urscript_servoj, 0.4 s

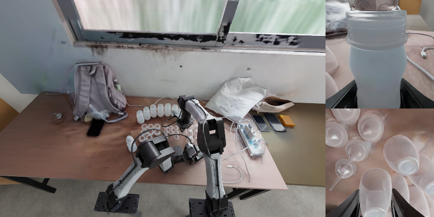R joints 16 130 113 -76 0 -24, 412 -110 62, -5 -1 -100, 65 -76 -2, 39. L joints -53 137 49 83 17 1, 274 -210 35, 34 -94 -9, -94 -34 0, 50. Camera -87 -3 799, 67 4 -74, 6 -100 0
servoj([0.2796, 2.2704, 1.9700, -1.3206, -0.0019, -0.4257]) # right
rq_move(154) # right
servoj([-0.9192, 2.3887, 0.8543, 1.4414, 0.3009, 0.0239]) # left
rq_move(126) # left

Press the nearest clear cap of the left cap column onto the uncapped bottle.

servoj([0.2480, 1.9997, 1.9388, -1.4087, -0.0022, -0.3501]) # right
rq_move(166) # right
rq_move(233) # left
